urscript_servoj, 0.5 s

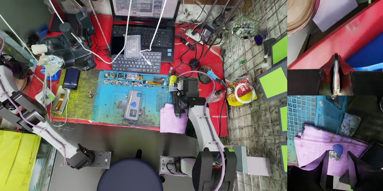R joints 4 87 53 -38 -2 -8, 282 -210 44, 30 6 -95, 21 -98 1, 36. L joints 45 140 127 -49 8 -16, 416 605 55, 42 24 -87, 80 -55 24, 5. Camera 79 -26 885, 29 1 -96, 7 -100 1
servoj([0.0623, 1.5133, 0.9214, -0.6705, -0.0426, -0.1447]) # right
rq_move(148) # right
servoj([0.7929, 2.4492, 2.2198, -0.8498, 0.1325, -0.2706]) # left
rq_move(240) # left

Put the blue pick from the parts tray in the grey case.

servoj([0.0588, 1.5395, 0.9043, -0.6421, -0.0435, -0.1510]) # right
rq_move(147) # right
rq_move(255) # left
